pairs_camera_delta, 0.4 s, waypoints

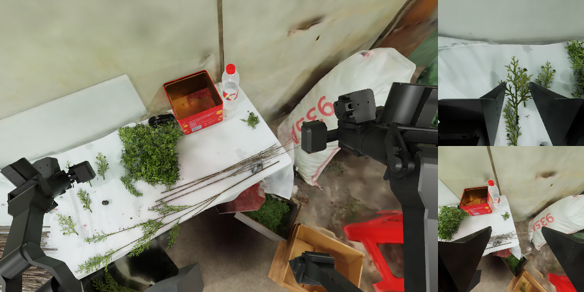R 250 -60 499, -19 -37 91, 97 -23 10, 86. L -511 99 722, -25 -16 95, 90 -39 17, 39. Camera 769, 0 -42 -91

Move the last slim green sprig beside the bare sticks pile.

R: position x=+0 y=+0 z=+0 rotation rx=+0.1 ry=+0.6 rz=-0.6 | L: position x=-32 y=+27 z=-9 rotation rx=+0.1 ry=-0.4 rz=-0.2 grip=-4
